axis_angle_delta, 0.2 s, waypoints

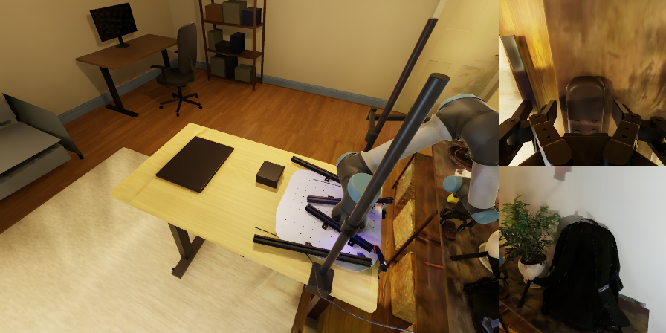R 505 277 324, -2 -22 -98, 99 -11 0, 67. Camera -168 -718 1351, -29 66 -69, 92 40 0

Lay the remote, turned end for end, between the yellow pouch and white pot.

position: 0.0 0.0 0.0; rotation: 0.30 -0.92 -0.25 0.1; gripper: 2.7
